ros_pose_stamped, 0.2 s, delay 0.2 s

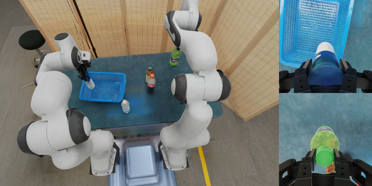R 595 -317 387, 0 0 -100, -100 2 0, 28. L 440 317 327, 1 -3 -100, -100 -4 -1, 45. Camera -174 -16 1162, 48 -2 -88, -6 -100 -2
right_pose: {position: {x: 0.5946, y: -0.3175, z: 0.3870}, orientation: {x: 0.700, y: -0.715, z: -0.002, w: 0.001}}
right_gripper: {position: 0.0283}
left_pose: {position: {x: 0.4398, y: 0.3168, z: 0.3274}, orientation: {x: 0.721, y: -0.693, z: 0.014, w: 0.009}}
left_gripper: {position: 0.0445}

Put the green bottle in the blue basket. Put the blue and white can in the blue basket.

right_pose: {position: {x: 0.5946, y: -0.3175, z: 0.3870}, orientation: {x: 0.700, y: -0.714, z: -0.002, w: 0.001}}
right_gripper: {position: 0.0000}
left_pose: {position: {x: 0.4546, y: 0.3424, z: 0.2612}, orientation: {x: 0.713, y: -0.701, z: -0.002, w: -0.001}}
left_gripper: {position: 0.0046}
